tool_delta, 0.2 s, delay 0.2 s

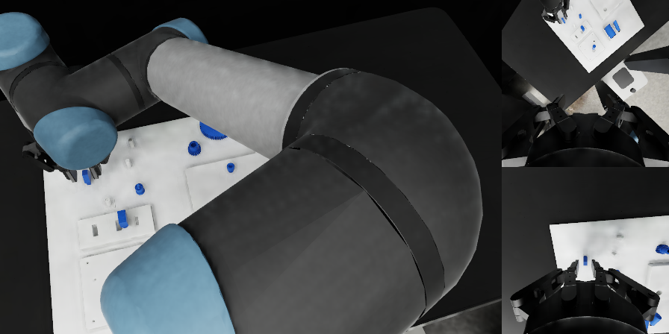R -266 711 412, 1 100 -1, 98 0 18, 28. L -285 433 96, -2 100 0, 90 2 -44, 85. Camera 757, 1 86 51, 100 -1 0

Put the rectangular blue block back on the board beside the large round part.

R501501483500501500501 L500500500500500500501
